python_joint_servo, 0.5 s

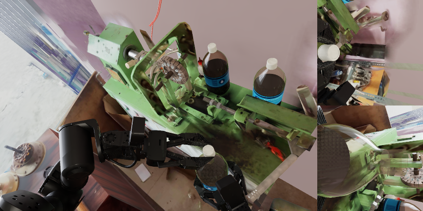R joints 12 -17 21 -136 5 47 35, 374 23 229, 50 73 -46, 82 -57 -2, 86. L joints -11 30 -5 -154 46 75 -18, 369 -4 410, 44 -81 -37, -88 -48 -1, 29. Camera 210 -136 961, 34 49 -80, 49 -82 -30
right.servo_j([0.213, -0.293, 0.371, -2.371, 0.091, 0.814, 0.606])
right.gripper.move(0.086)
left.servo_j([-0.189, 0.531, -0.081, -2.690, 0.809, 1.304, -0.310])
left.gripper.move(0.029)

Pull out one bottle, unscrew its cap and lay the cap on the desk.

right.servo_j([0.199, -0.322, 0.372, -2.380, 0.047, 0.804, 0.568])
right.gripper.move(0.045)
left.servo_j([-0.213, 0.556, -0.079, -2.678, 0.898, 1.316, -0.239])
left.gripper.move(0.000)
